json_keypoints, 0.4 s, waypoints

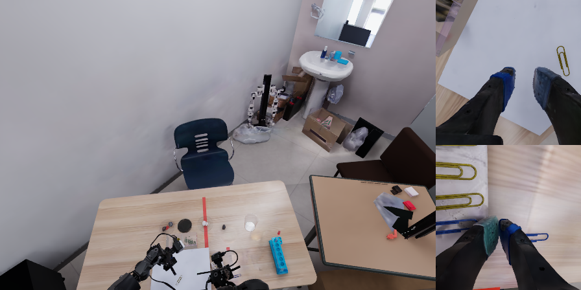R 182 -92 20, 27 -22 -94, 24 -93 29, 0. L 239 172 97, 10 -18 -98, -84 -54 1, 16. Camera -83 -59 1281, 67 -4 -74, -9 -100 -3
{"right": {"points": [149.5, -65.3, 132.7, 179.4, -82.4, 17.3, 184.2, -100.9, 23.0]}, "left": {"points": [226.4, 193.2, 214.1, 223.7, 162.4, 96.8, 253.8, 181.8, 96.5]}}

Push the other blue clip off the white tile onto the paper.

{"right": {"points": [145.0, -58.3, 136.4, 174.6, -75.1, 20.9, 179.6, -93.7, 26.6]}, "left": {"points": [226.5, 193.2, 214.1, 223.3, 162.0, 96.8, 254.3, 182.0, 96.5]}}
